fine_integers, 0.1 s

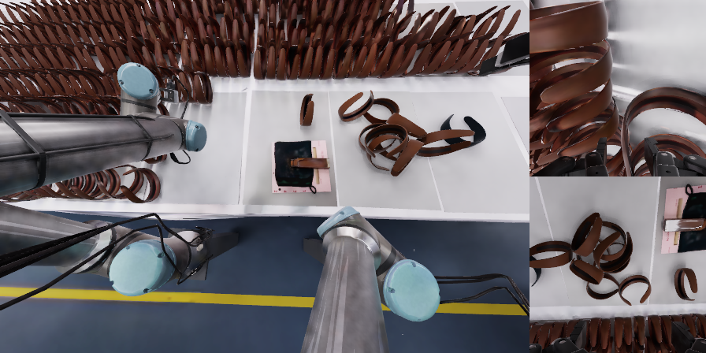R 374 -368 431, 48 -1 -88, 1 100 0, 87. L 556 498 138, 46 54 -70, -86 7 -50, 42. Camera 107 6 644, 29 5 -95, 7 -100 -3
37357,-36770,43102,161,26451,-102,8722,55582,49811,13845,-17371,15876,376,4202

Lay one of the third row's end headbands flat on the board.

37357,-36771,43103,161,26451,-103,8723,56622,50890,12456,-17374,15887,385,2843
